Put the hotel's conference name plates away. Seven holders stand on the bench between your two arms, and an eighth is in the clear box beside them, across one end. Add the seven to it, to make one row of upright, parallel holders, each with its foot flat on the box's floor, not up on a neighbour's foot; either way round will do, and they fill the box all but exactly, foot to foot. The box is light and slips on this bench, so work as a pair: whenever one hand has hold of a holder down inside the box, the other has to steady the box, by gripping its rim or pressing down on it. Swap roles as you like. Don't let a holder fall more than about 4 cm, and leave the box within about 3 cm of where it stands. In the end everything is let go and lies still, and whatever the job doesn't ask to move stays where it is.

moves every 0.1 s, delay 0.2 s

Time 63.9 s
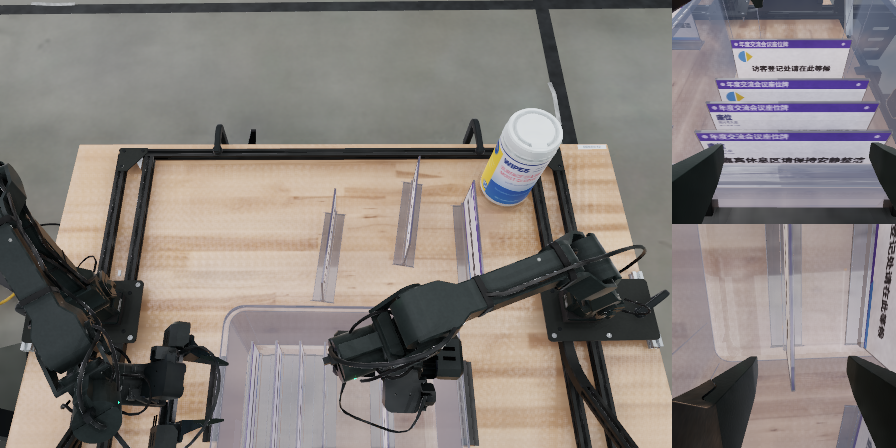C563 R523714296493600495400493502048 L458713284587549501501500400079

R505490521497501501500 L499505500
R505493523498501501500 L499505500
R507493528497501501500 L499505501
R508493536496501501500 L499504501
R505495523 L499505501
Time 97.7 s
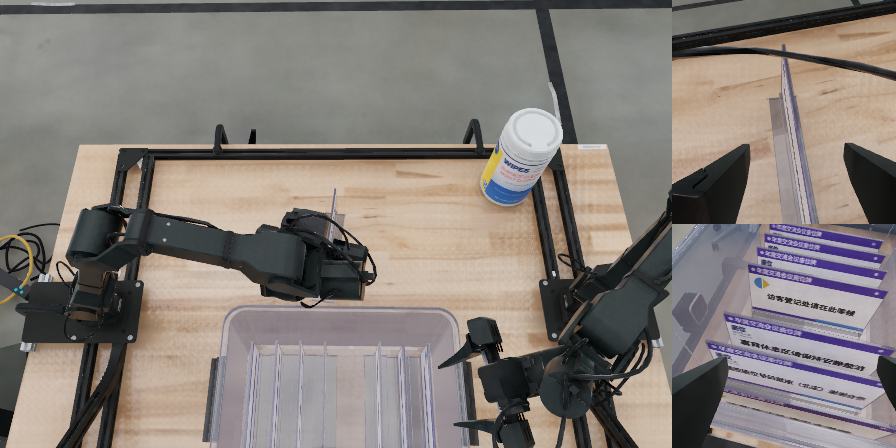C563 R543708283418557489482492598079 L494718353516570569598499478051

R507507501497510504500 L505507508499494500500
R506509501497508503500 L502501502
R503506501498505502500
R500506501
R499506500
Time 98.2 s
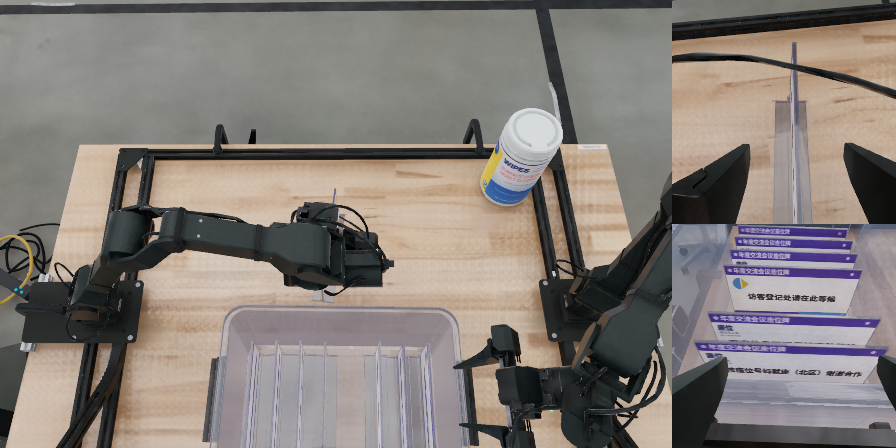C563 R548712283414551501499497600079 L497724358507572570599500489051

R499506500
R500503500
R500505500
R500506500
R500507500
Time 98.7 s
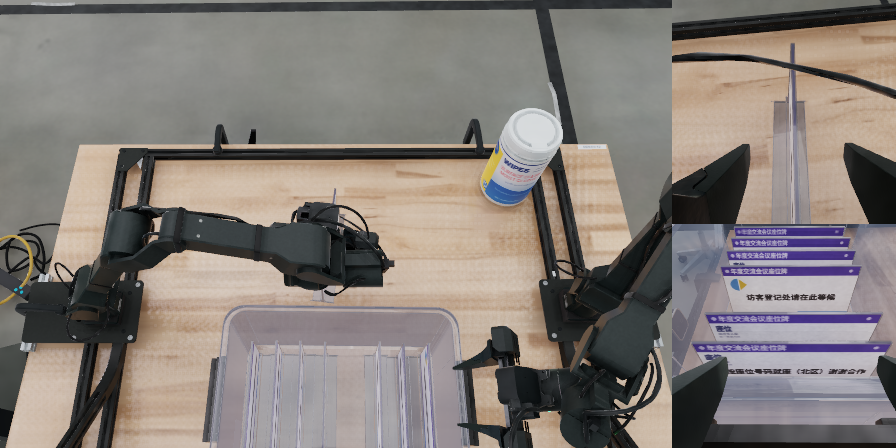C563 R547713283413550501501499600079 L497723358508571570599500489051

R500508501
R500508501
R501507501
R501507501
R501505501
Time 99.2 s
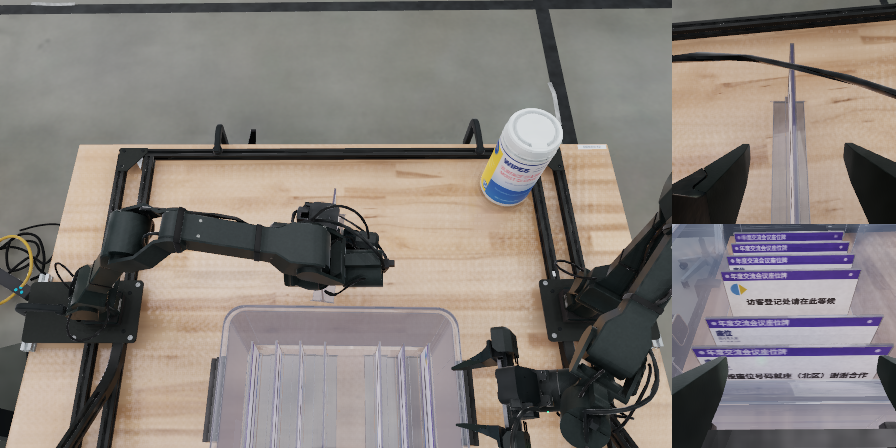C563 R547713283412548502502500600079 L497723358508571570599500489051

R501505501
R501506501
R501505501
R501506501
R501505500
R501506501
R501505501
R501506501
R501506501 L501509503500500500482
R501505501 L502518506500501500482
R501505501 L501525508500501501489
R501506501 L501526509
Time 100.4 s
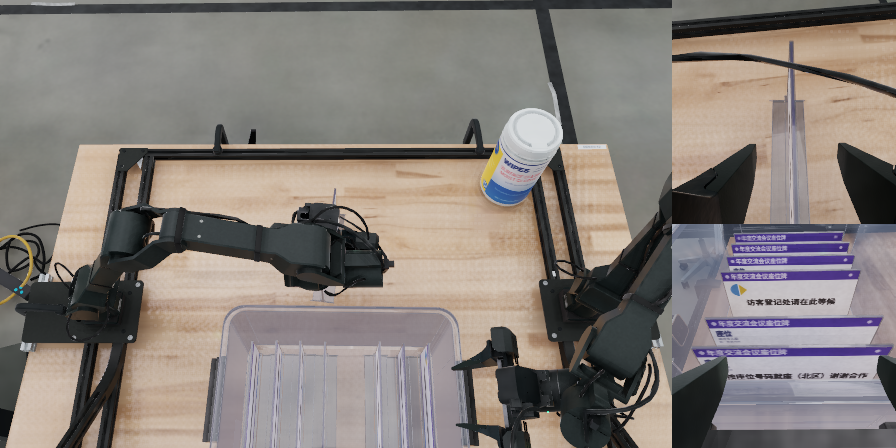C563 R547713283412548502502500600079 L497725358508571570599500489039

R501506501 L501522506
R501505501 L501518503
R501505501 L501509500499500500467
R501506501 L500504500499500500467
R501506501 L500500500500500500480
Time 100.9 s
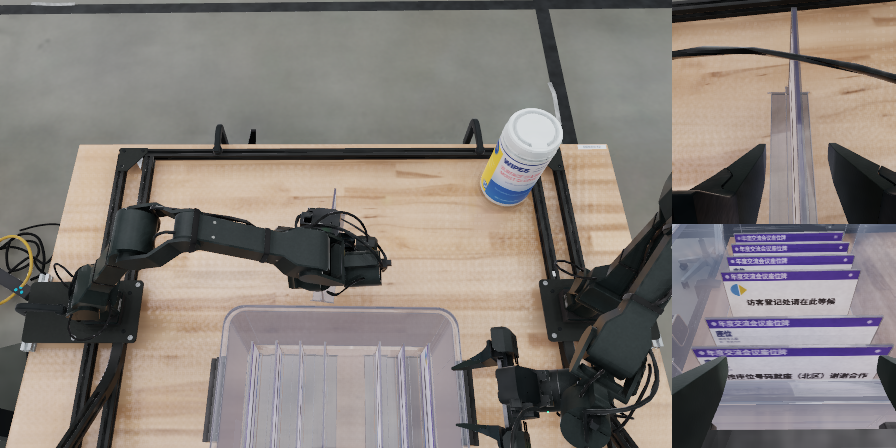C563 R547713283412548502502500600079 L497736361508572569599501488027

R501505501
R501505501
R501506501
R501506501 L500490501
R501505501 L500481501
R501505501 L500469500
R501506501 L501462499
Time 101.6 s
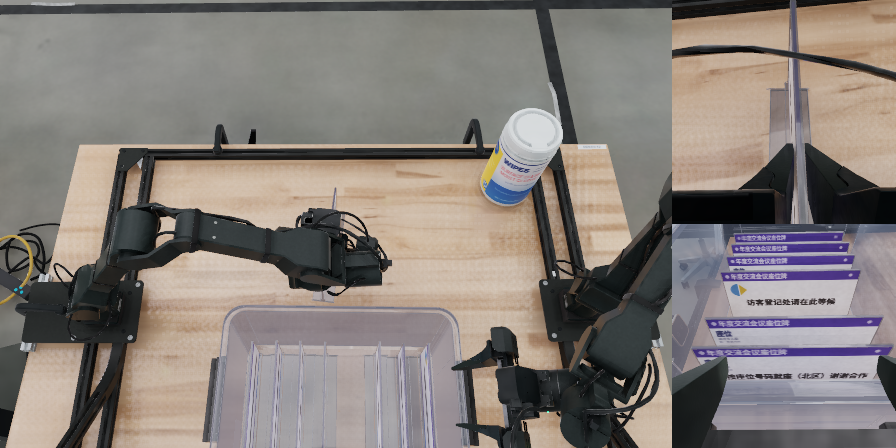C563 R547713283412548502502500600079 L498734361508572569599500488004

R501506501 L505453497500505499497
R501506501 L508447496500510500497
R501506501 L508444494500512499497
R501506501 L507445494500512497497
R501506501 L505446494500511494497
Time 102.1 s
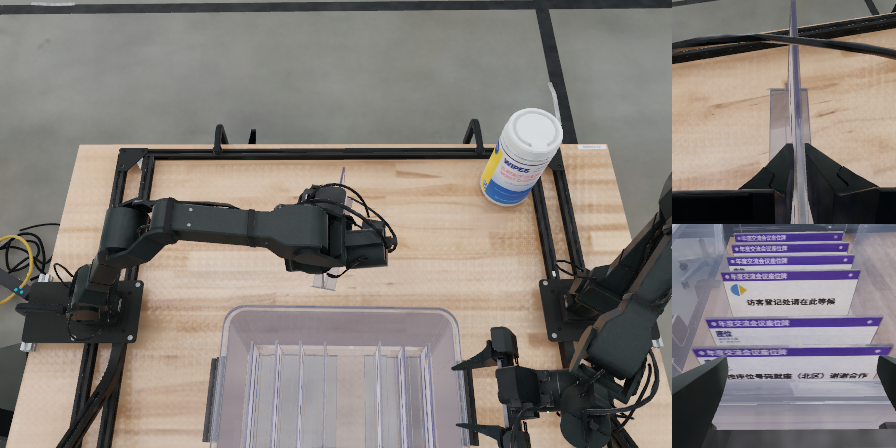C563 R547713283412548502502500600079 L500713360514572568598501479004

R501505501 L504445494500511492497
R501505501 L502453495500510492497
R501506501 L501459496500509492497
R501506501 L500479498500505496497
R501506501 L500493499
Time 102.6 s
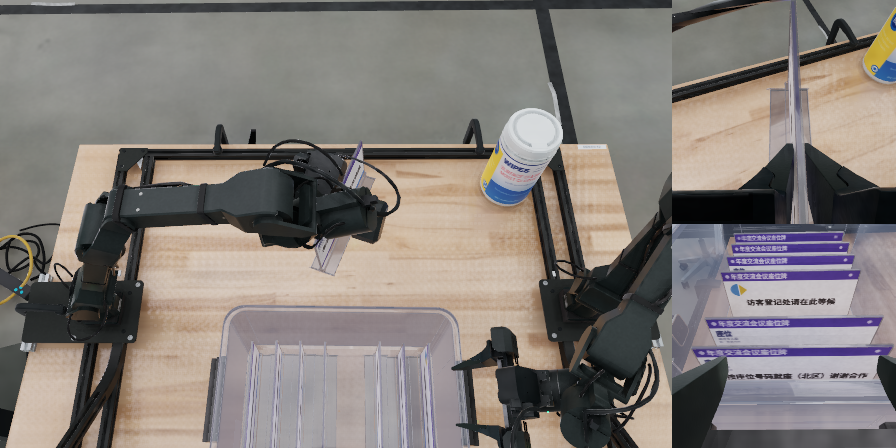C563 R547713283412548502502500600079 L503687358534570563592490462004

R501505501
R501505501
R501506501
R501506501
R501505501
R501505501
R501506501
R501506501
R501506501
R501506501 L501499496500505500497
R501506501 L502499491500509500497
R501506501 L502499485501515501497
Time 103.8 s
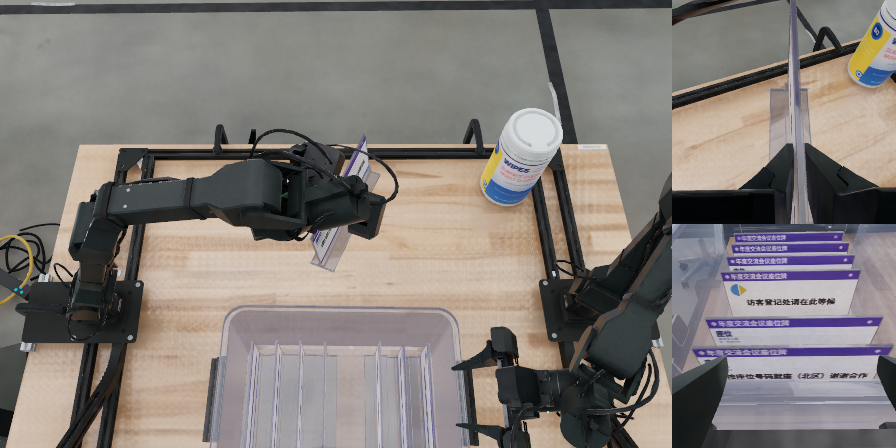C563 R547713283412548502502500600079 L503683357538569562590488458004

R501506501 L503500482502518501497
R501506501 L504500481502520501497
R501506501 L503499480502520501497
R501506501 L503499480502520502497
R501505501 L503499480502520501497
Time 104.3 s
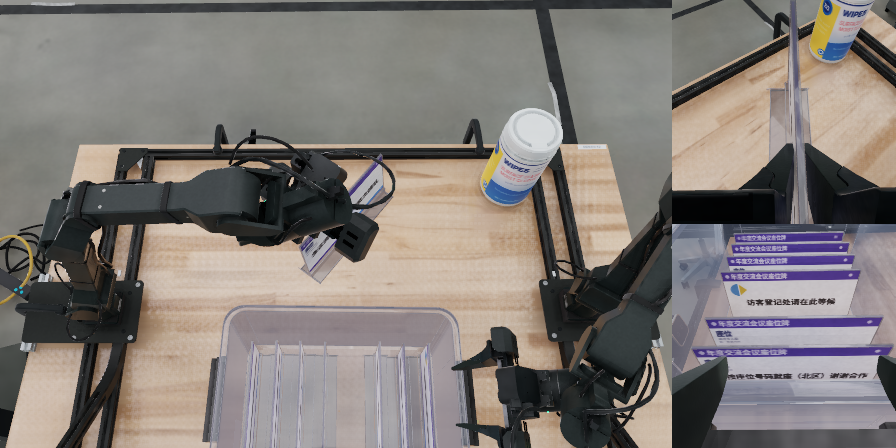C563 R547713283412548502502500600079 L504683350552569550576490435004

R501505501 L503500480502520501497
R501506501 L503499480502520501497
R501506501 L503499480502520502497
R501506501 L503499480502520501497
R501505501 L502499480502520501497
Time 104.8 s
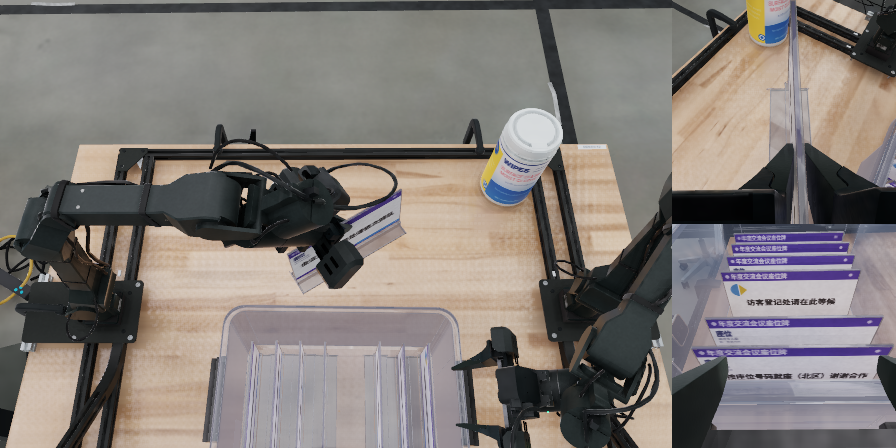C563 R547713283412548502502500600079 L506683340564570532549494413004

R501505501 L502499480502520501497
R501506501 L502499481502520501497
R501506501 L502499480502520501497
R501506501 L502499480502520501497
R501506501 L502499480502520501497
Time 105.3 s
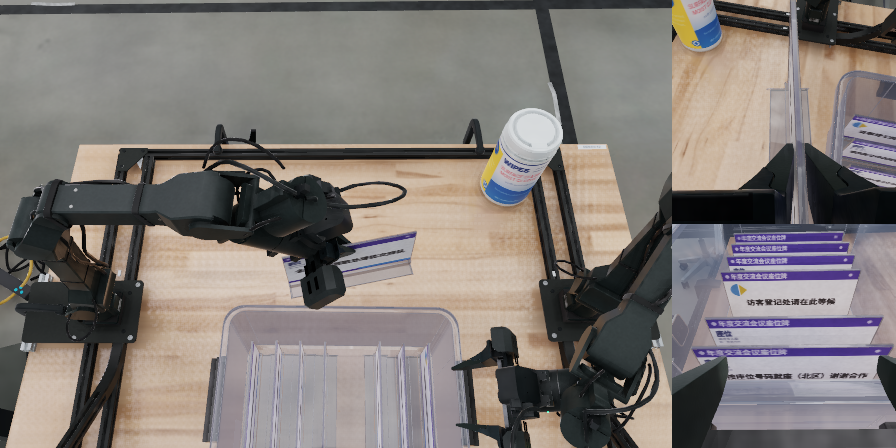C563 R547713283412548502502500600079 L507683330570571510517497401004

R501505501 L502499480502520501497
R501506501 L502499480502520501497
R501506501 L501499480502520500497
R501506501 L500500480502521500497
R501505501 L500500479501521499497
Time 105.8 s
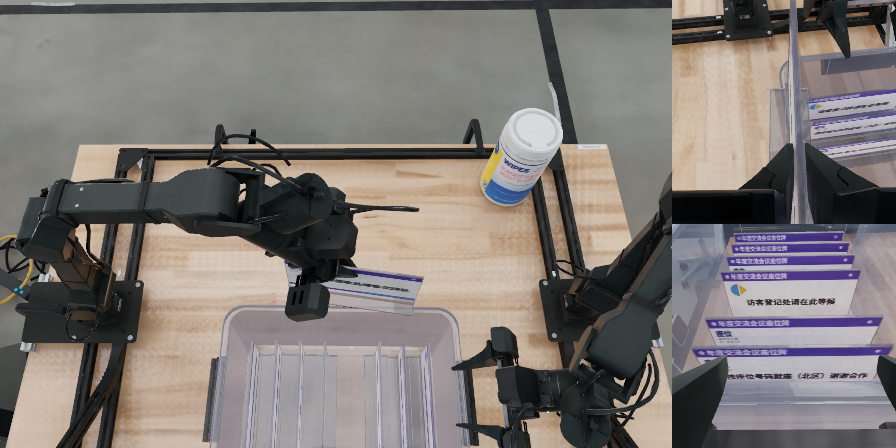C563 R547713283412548502502500600079 L508683320568572487483499402004

R501505501 L500499479501520499497
R501506501 L500499479501520498497
R501506501 L499499480502520497497
R501505501 L498499480502520496497
R501506501 L498499480502520497497
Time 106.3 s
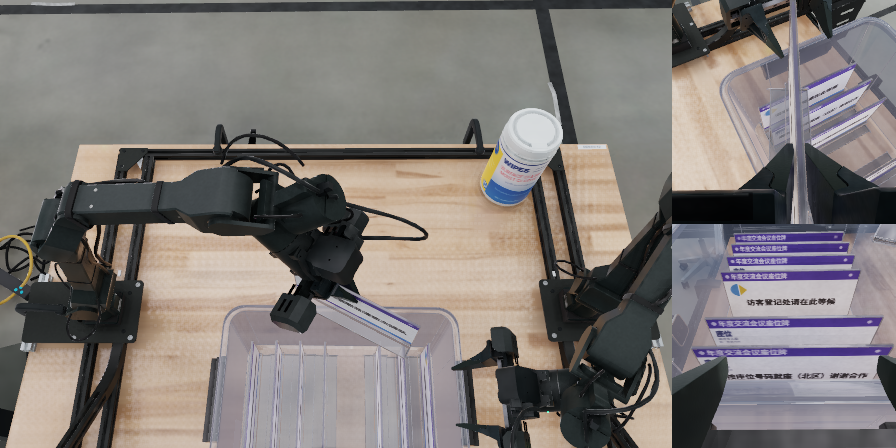C563 R547713283412548502502500600079 L508683310561572466450501413004

R501506501 L497499480502520496497
R501506501 L495499480502520495497
R501506501 L495500480503519494497
R501506501 L495499480503519494497
R501506501 L494500481503519493497
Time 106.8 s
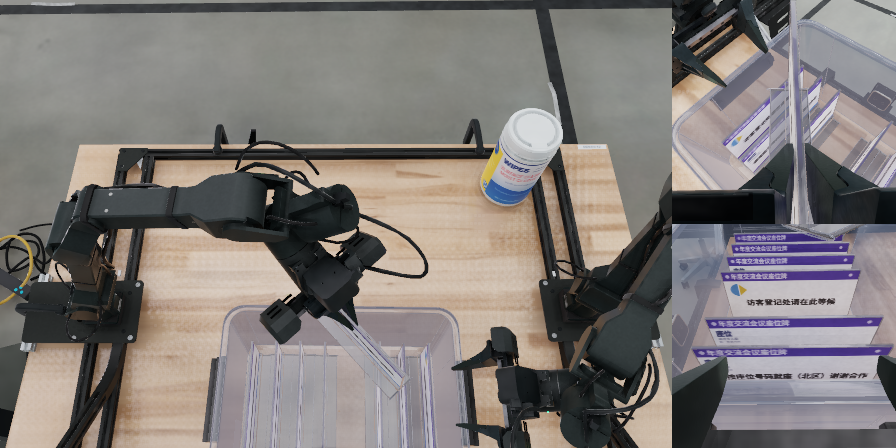C563 R547713283412548502502500600079 L507683300551569449424508435004

R501505501 L494500482502519493497
R501506501 L494502482502519493497
R501506501 L494503483503518492497
R501505501 L493504485503518492497
R501506501 L494506487502519492497
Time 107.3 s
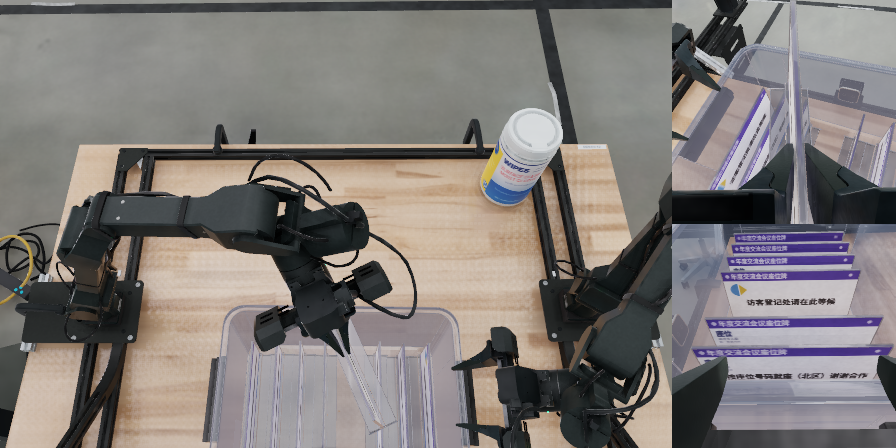C563 R547713283412548502502500600079 L504684291539567437409519464004

R501506501 L494509488502519494497
R501506501 L495510489502519494497
R501505500 L499521490502513498497
R501506501 L502531490501507501497
R501506501 L503535491501504504497
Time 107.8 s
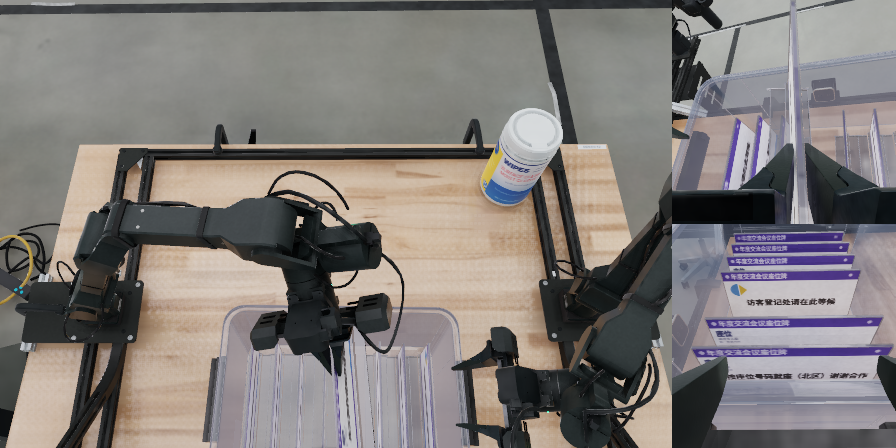C563 R547713283412548502502500600079 L501689285525566429405531495004

R501505501 L505535494501502506497
R501505501 L506535497501501508497
R501505501 L507536498501500509497
R501506501 L505524499501500507497
R501506501 L505523499501500506497
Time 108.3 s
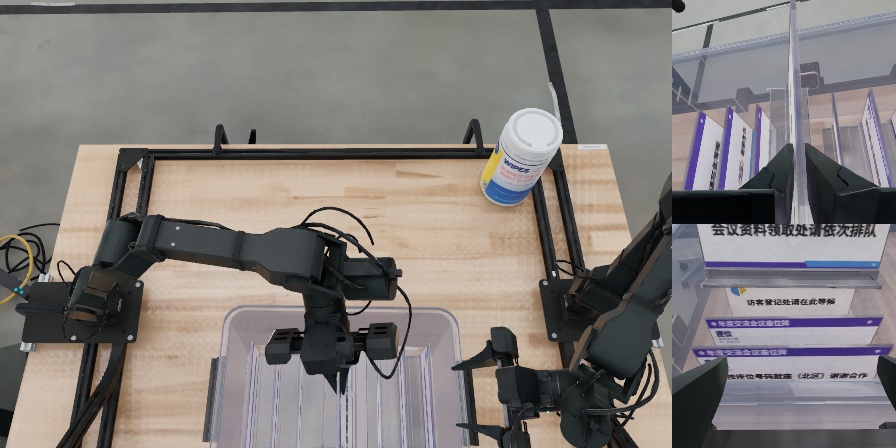C563 R547713283412548502502500600079 L503706282515569429402521500004

R501506501 L507529499501500507497
R501506501 L507534498501500509497
R501506501 L505525499501500507497
R501506501 L504518499501500505497
R501505501 L504516498501501504497
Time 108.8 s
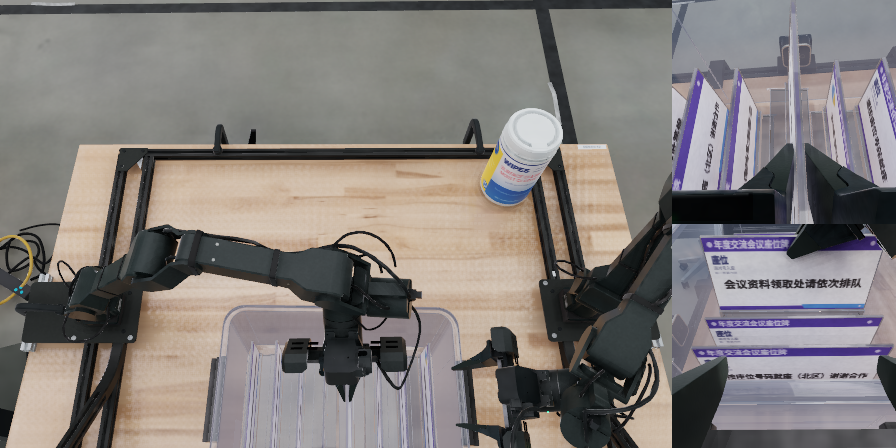C563 R547713283412548502502500600079 L506721282506571430400508500004

R501506501 L503516499500501503497
R501506501 L503513500500500502497
R501506501 L502511499500500502497
R501505501 L502508499
R501505501 L501506499500500502497
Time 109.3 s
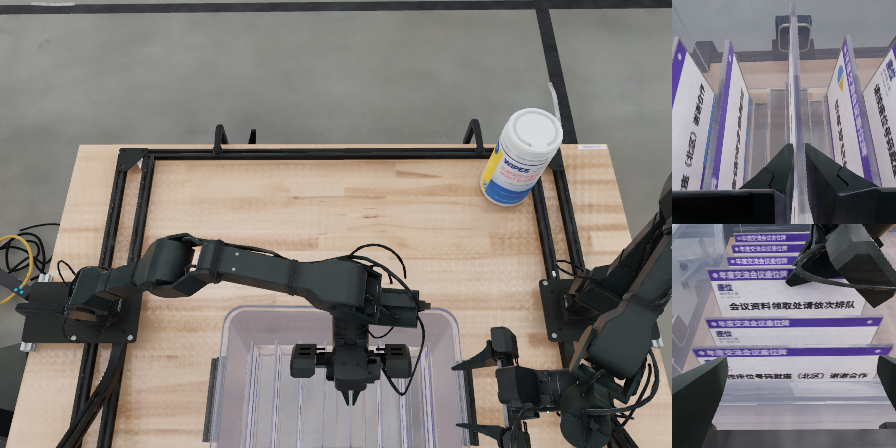C563 R547713283412548502502500600079 L507729282501572431400502501004

R501506501 L500504499
R501506501 L501504499
R501505501 L500504499
R501506501 L500505500
R501506501 L500505500
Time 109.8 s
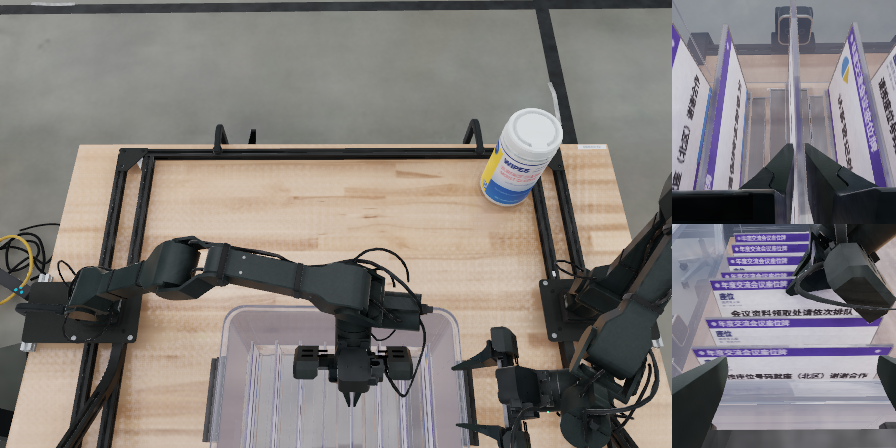C563 R547713283412548502502500600079 L507731282500572431400500500004

R501506501 L500503499
R501505501
R501506501
R501506501
R501505501
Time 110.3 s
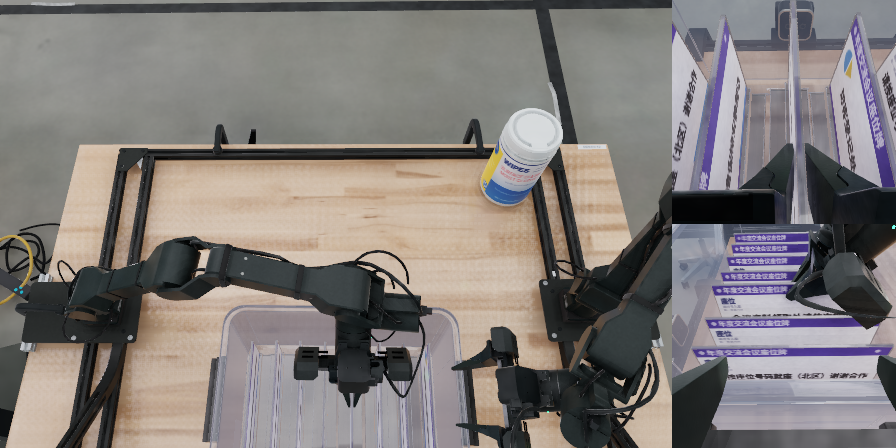C563 R547713283412548502502500600079 L508733282499572431400500500004

R501505500
R501505500
R501506501
R501506501
R501505501
R501505501
R501505501 L501502501
R501506501 L501505501
R501506501 L501505500
R501506501 L500505500
R501505501 L500505500
R501505501 L500505500
R501506501 L500506500
R501506501 L500504500
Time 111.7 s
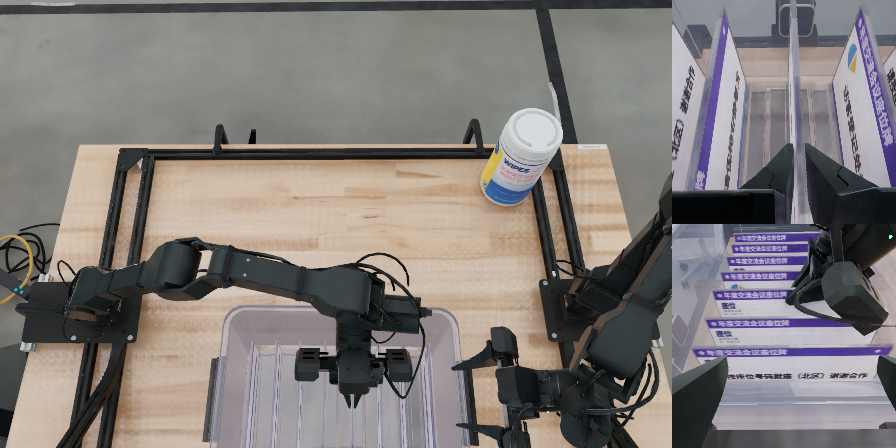C563 R547713283412548502502500600079 L508735281500572431400500500004

R501505501
R501505501 L499502500
R501506501
R501506501
R501506501
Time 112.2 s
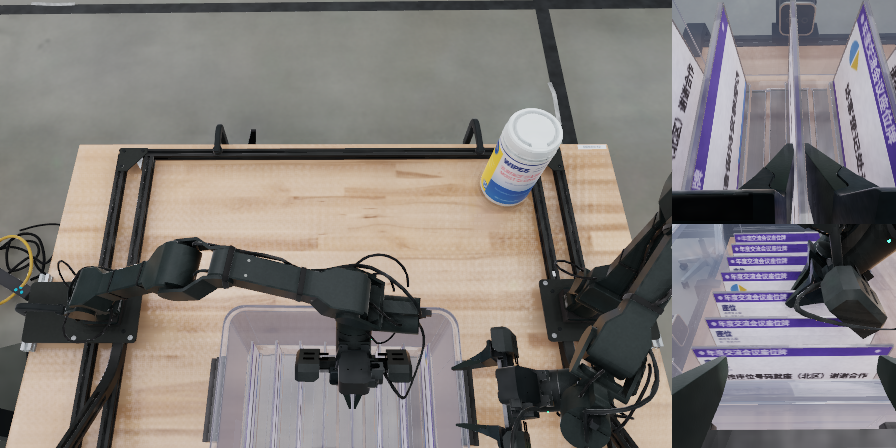C563 R547713283412548502502500600079 L508736281500572431400500500004

R501506501
R501505501
R501505501
R501505500
R501506501
R501506501
R501505501
R501505501 L500499501500500500517
R501506501 L500498500500500500517
R501506501 L501487500500500499513
R501505501 L501476500
R502498501 L501466500499500493500
R503492501 L501461500498500489500
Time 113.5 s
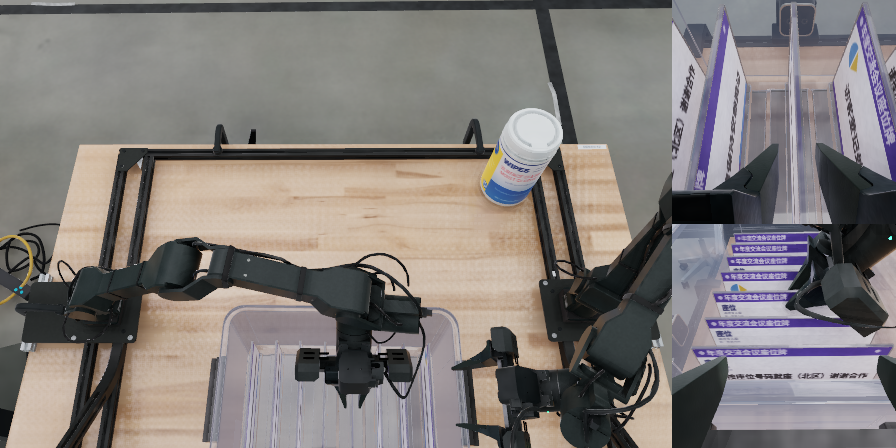C563 R547713283412548502502500600079 L508734282500572431400500500019

R503494500 L502471500499500491500
R504481500 L497466499499500493540
R505469500 L491454500498500493540
R505469499 L482457501499500497528
R503479500 L477472500500500502509
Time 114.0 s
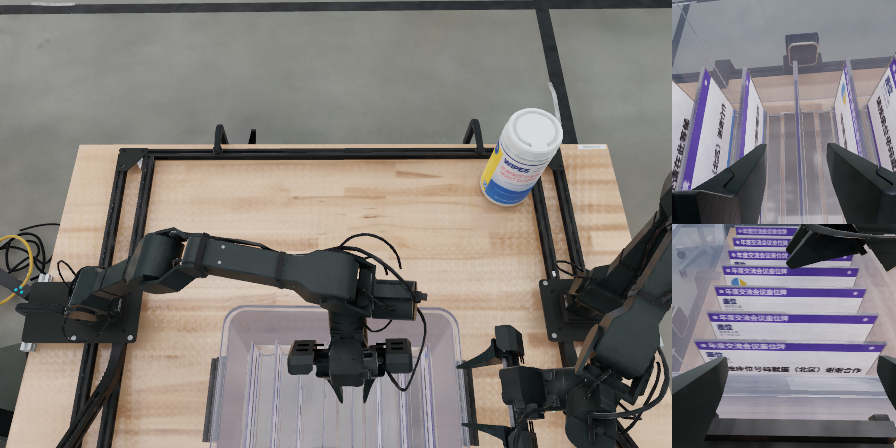C563 R549710283414551502500497600079 L507718282508571430401512500042

R502486500 L477483500501500505500
R501488500 L482485500501500504500
R500492500 L490489500
R499496500 L492492500500500501500
R499498500 L490493500500500502500
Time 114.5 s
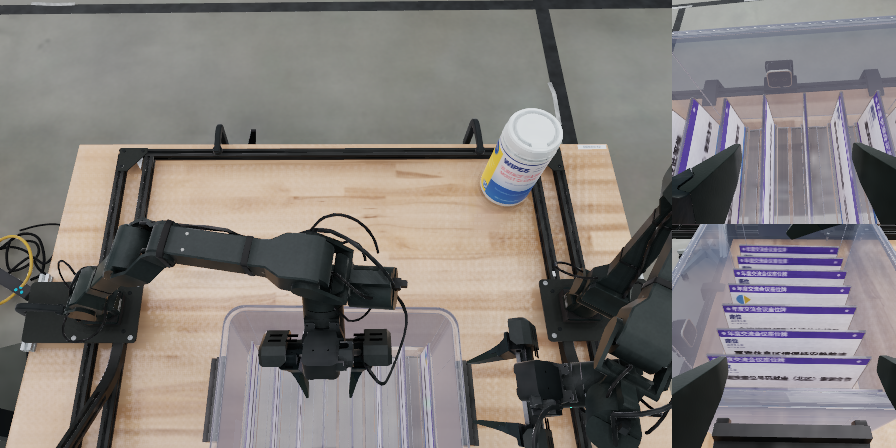C563 R551701283414551502500497600079 L498706282505571430400508500060

L490492500500500502500
R500498499 L492493500500500502500
R499498500 L494494500500500502500
L495494500
L495494500500500501500
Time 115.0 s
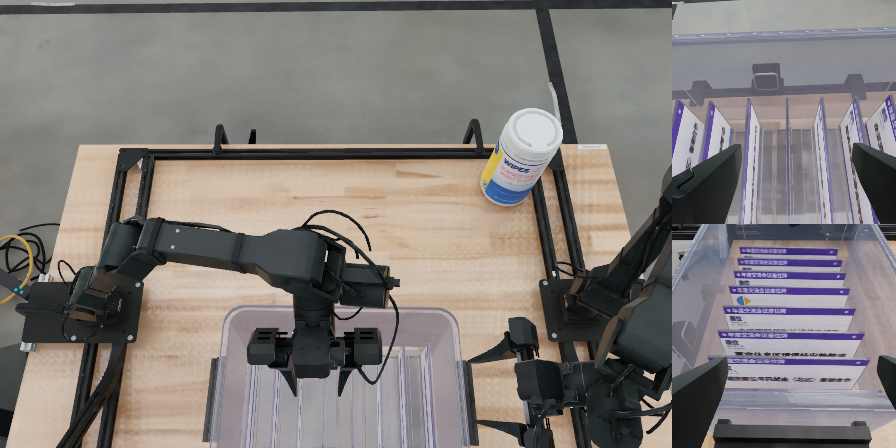C563 R550701283414551502500497600079 L494704282502572431400503500060

L496495500
L496495500500500501500
L497495500
L498497500
L500497500
